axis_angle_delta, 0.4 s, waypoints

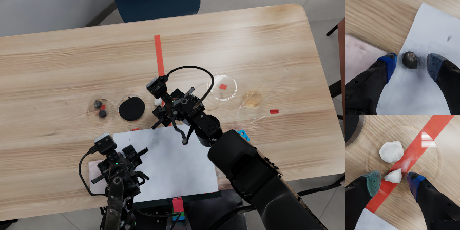R 363 11 15, 33 27 -90, 63 -77 0, 32. L 226 163 17, 42 21 -88, 43 -90 -1, 38. Camera 150 15 748, 24 -3 -97, -11 -99 0

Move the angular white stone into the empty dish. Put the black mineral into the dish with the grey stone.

right position: 0.0 0.0 0.1; rotation: 0.89 -0.13 -0.44 0.5; gripper: 0.0
left position: 0.0 0.0 0.0; rotation: -0.69 0.68 -0.24 0.1; gripper: 0.0
